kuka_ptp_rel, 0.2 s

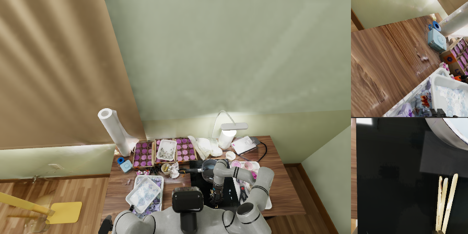R joints 41 85 -137 -98 -101 -90 230, 140 -194 87, -37 1 -93, 13 -99 -6, 1. L joints 61 -80 122 116 148 -2 -240, 150 331 106, 69 -4 -72, 59 -54 60, 5. Camera -88 34 1276, 63 0 -78, -4 -100 -3

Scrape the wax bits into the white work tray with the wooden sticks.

R: GRIP(0.0)
L: PTP_REL {A1 4.03, A2 -6.39, A3 -4.37, A4 0.99, A5 -0.33, A6 3.93, A7 -0.31}
L: GRIP(0.0)
